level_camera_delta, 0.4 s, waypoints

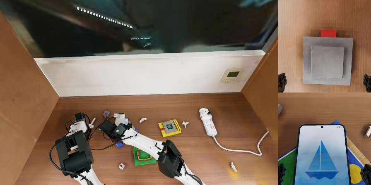R -133 765 434, 0 70 71, 100 -1 0, 87. L -393 844 371, -34 94 1, 7 1 100, 87. Camera 882, -2 72 69, 100 3 0

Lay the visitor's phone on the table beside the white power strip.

R501528501498499499501 L499519501500500500501
